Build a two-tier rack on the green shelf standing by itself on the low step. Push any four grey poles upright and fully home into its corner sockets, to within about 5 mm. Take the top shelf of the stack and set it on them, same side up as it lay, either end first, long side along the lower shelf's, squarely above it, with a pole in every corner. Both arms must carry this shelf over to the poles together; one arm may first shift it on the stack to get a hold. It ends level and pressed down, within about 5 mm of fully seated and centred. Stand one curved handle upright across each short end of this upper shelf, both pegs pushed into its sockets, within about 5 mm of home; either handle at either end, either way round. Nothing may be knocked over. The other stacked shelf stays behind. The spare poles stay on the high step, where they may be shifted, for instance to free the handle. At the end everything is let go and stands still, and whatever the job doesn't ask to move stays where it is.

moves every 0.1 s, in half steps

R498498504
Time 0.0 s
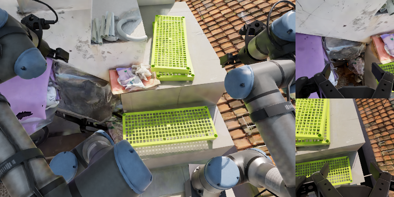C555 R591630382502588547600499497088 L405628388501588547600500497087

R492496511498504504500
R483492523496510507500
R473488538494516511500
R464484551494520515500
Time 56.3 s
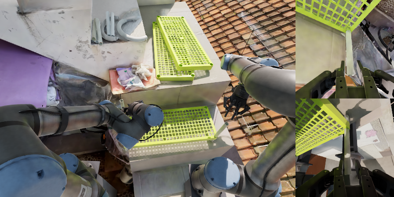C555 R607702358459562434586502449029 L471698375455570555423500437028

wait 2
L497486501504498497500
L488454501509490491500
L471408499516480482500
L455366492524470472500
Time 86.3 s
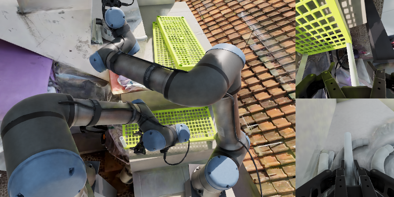C555 R448634467471556578595525517021 L480716332430570514482502402070

R500498500500500500479
R500498500500500500481
R500498500500500500481
R500498500500500500481
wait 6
R503480499
R506460497
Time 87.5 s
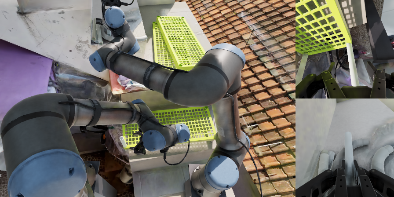C555 R448633467471557577595525517019 L480716332430570514482502402070

R525424479
R542396463
R535422469
R516466486
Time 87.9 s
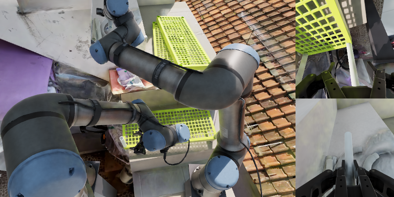C555 R453619462471556577595525517019 L480716332430570514482502402070

hold
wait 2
R518498500499502502490
R564496498490506506490
R632496490477514513490
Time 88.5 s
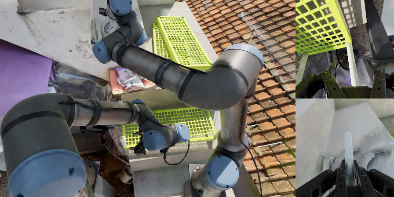C555 R459619462472559576595527514019 L480716332430570514482502402070

R699498474465522520490
R748504445454532528490
R782512407447538533490
R688510427463528523490
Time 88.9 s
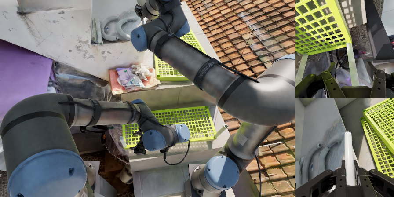C555 R502621451474574562589543486019 L480716332430570514482502402070

R687516397459532526490
R699526358451540533490
R681524371458536528490
R655528356459538530490
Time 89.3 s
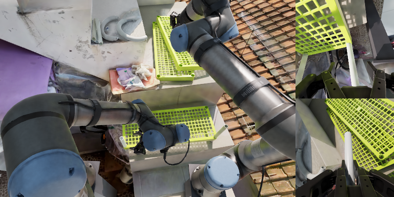C555 R534624430472583548575550456019 L480716332430570514482502402070

R647538329455544533490
R630532347459540530490
R597528350465536529490
R581534346464538531490
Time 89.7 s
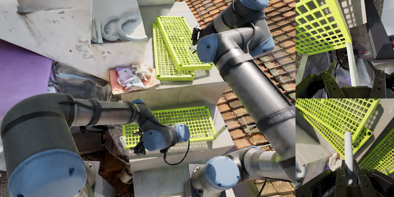C555 R555630402466588534551547428019 L480716332430570514482502402070

R592544309455550538490
R554532354466538530490
R530520409479524518490
R512508461491510509490
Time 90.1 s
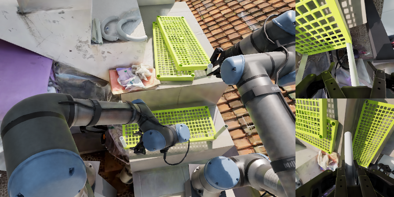C555 R565636377457587525526538411019 L480716332430570514482502402070

R503502490
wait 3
R502510510497502501490
R507540533493508505490
R518584564485518512490
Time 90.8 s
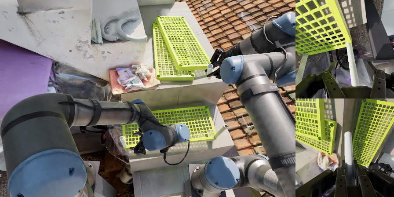C555 R566640380456587524522536409019 L480716332430570514482502402070

R537630585478526520490
R554664591474534527490
R573690581472538533490
R582702559472542535490
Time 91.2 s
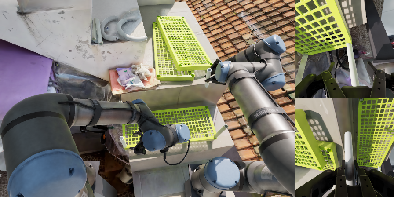C555 R576669395446582521497523403019 L480716332430570514482502402070

R588700530472542535490
R583686505477540535490
R572658488479536532490
R554622479486528527490
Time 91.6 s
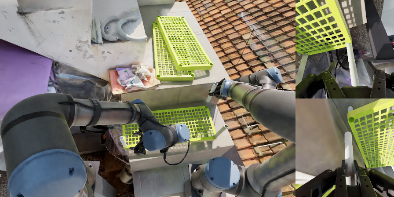C555 R590701397435572524470505405019 L480716332430570514482502402070

R533574481492518516490
R515534490496508507490
R504508497
hold
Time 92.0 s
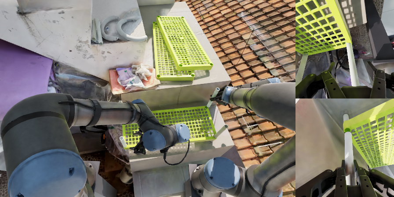C555 R593707395433570526465501406019 L480716332430570514482502402070

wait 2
R500504500
R500506500
R500506500
R501506498503500499490
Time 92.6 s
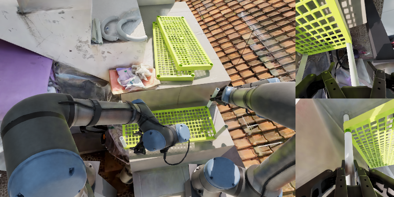C555 R594708395433570526465501406019 L480716332430570514482502402070

R501508498
R501508498
R501508498
R499506497
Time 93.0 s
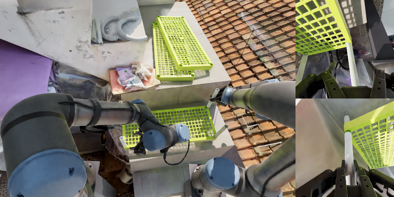C555 R594709395433570527465502406019 L480716332430570514482502402070

R499508497503500499490
R499506497
R501508498
R501506498
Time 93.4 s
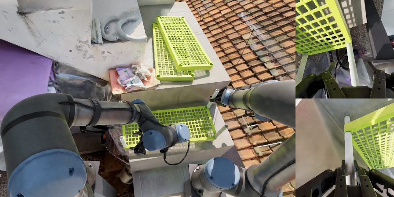C555 R594710395434570528465504406019 L480716332430570514482502402070

R499508497
R496506498
R496506500
R496504500
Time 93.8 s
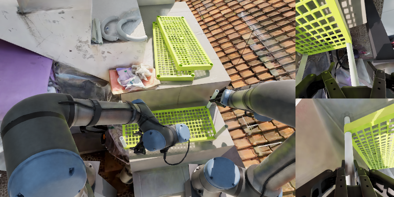C555 R594710395434570528465504407019 L480716332430570514482502402070

R496506500
R496506500
R496506500
R496504500
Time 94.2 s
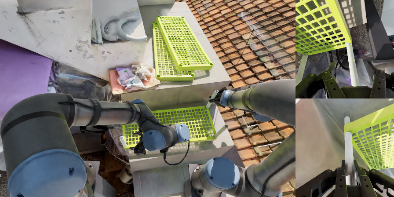C555 R593711395434569528465504407019 L480716332430570514482502402070

R496506500
R496506500
R498508499
R498506499
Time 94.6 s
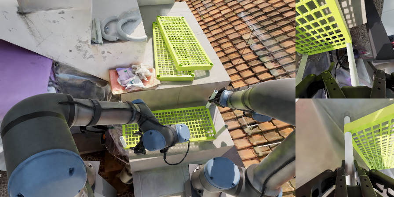C555 R593712395434569528465504407019 L480716332430570514482502402070

R500508500
R501508498
R501508498
R501506498
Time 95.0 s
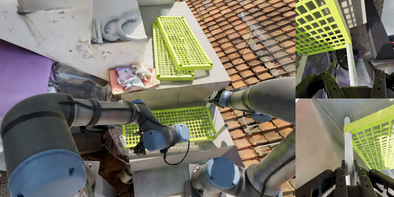C555 R593713395434569528465504406019 L480716332430570514482502402070

R501506498
R501506498
R501506498
R501506498
